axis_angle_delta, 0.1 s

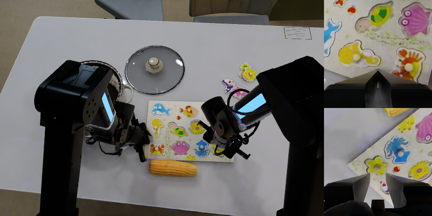R 270 -142 51, 12 -6 -99, 66 75 3, 29. L 315 84 20, 22 -46 -86, -96 -25 -11, 0. Camera -1 0 850, 46 5 -89, -1 -100 -6

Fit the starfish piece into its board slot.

right position: 1.6 -1.0 1.1; rotation: -0.09 0.06 0.99 10.2; gripper: 2.9
left position: -1.1 1.1 -1.0; rotation: 0.83 0.50 0.24 4.2
